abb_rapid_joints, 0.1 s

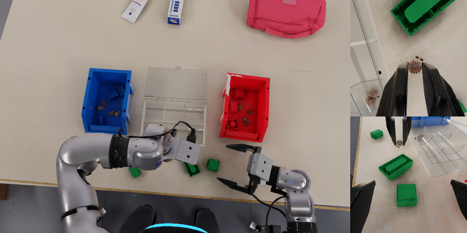R joints -7 -48 -1 -6 28 4 74, 224 -111 67, 18 93 -31, 98 -18 2, 82. L joints -82 38 -71 -22 -19 76 -55, 231 37 35, -3 -17 -99, -99 13 0, 14. Camera 112 6 767, 30 4 -95, 13 -99 0
T_ROB_R: MoveAbsJ [-7.3,-47.8,-1.1,-5.8,28.3,4.2,74.4], vmax, fine, tool0;
T_ROB_R: g_MoveTo 81.8;
T_ROB_L: MoveAbsJ [-81.7,38.3,-71.3,-21.6,-18.8,76.4,-54.8], vmax, fine, tool0;
T_ROB_L: g_MoveTo 14.3;

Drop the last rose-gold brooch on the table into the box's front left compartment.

T_ROB_R: MoveAbsJ [-9.3,-48.5,-0.5,-5.1,27.7,5.4,74.3], vmax, fine, tool0;
T_ROB_R: g_MoveTo 41.7;
T_ROB_L: MoveAbsJ [-82.8,39.9,-70.5,-21.8,-19.7,75.7,-56.5], vmax, fine, tool0;
T_ROB_L: g_MoveTo 0.0;
